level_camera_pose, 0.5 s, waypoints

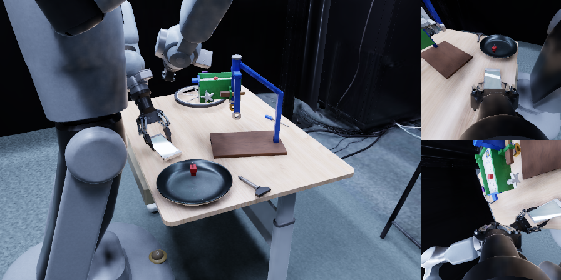R -143 391 1116, -26 54 80, -15 80 -58, 4. L -163 607 1036, 38 79 -47, -77 -1 -64, 66. Camera 628, 0 49 87, 100 1 0
R464598529474554580485580442004 L459652509538579453423499436066

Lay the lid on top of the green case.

R474583524472525593434565462021 L460626511533563429437459434052
